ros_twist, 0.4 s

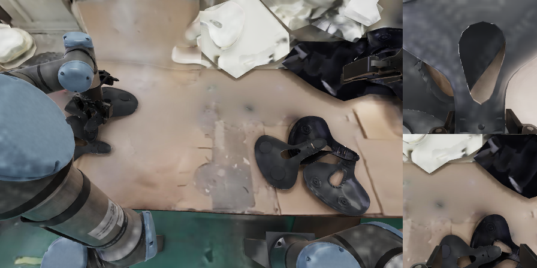R 379 -362 414, 47 1 -88, 1 -100 0, 87. L 463 418 87, -32 21 -92, -22 -97 -14, 61. Camera 72 -33 753, 45 4 -89, 3 -100 -3

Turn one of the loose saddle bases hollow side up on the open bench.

right_twist: {linear: {x: 0.001, y: 0.052, z: -0.006}, angular: {x: 0.20, y: -0.06, z: -0.05}}
right_gripper: {position: 0.087}
left_twist: {linear: {x: 0.068, y: -0.013, z: 0.153}, angular: {x: 0.17, y: 0.85, z: 0.01}}
left_gripper: {position: 0.020}
